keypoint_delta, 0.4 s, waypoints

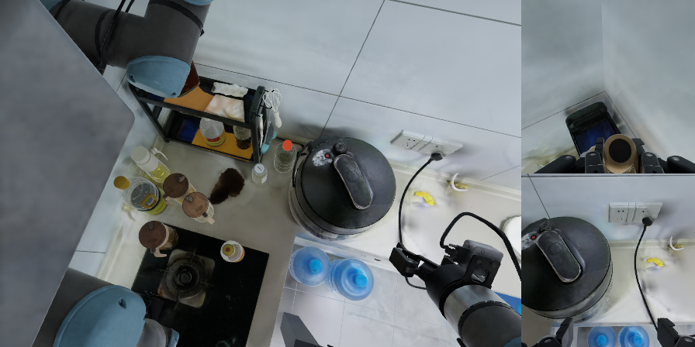R 325 593 21, 14 88 46, 96 -1 -28, 87. L -216 506 483, -42 81 42, 71 0 71, 33. Camera 1020, 0 95 31, 100 0 0

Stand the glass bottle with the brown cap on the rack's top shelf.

L497505511470498473518498519
